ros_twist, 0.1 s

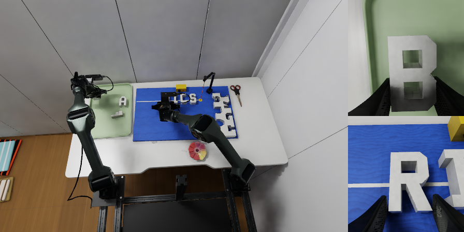R 472 24 33, 72 -2 -70, -3 -100 0, 50. L 529 443 67, 27 1 -96, 1 -100 0, 40. Camera -169 14 1057, 47 -3 -88, -6 -100 0

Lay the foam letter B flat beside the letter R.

right_twist: {linear: {x: -0.040, y: 0.004, z: 0.100}, angular: {x: 0.00, y: 0.00, z: 0.00}}
right_gripper: {position: 0.049}
left_twist: {linear: {x: -0.020, y: -0.123, z: 0.022}, angular: {x: 0.00, y: 0.00, z: 0.00}}
left_gripper: {position: 0.018}
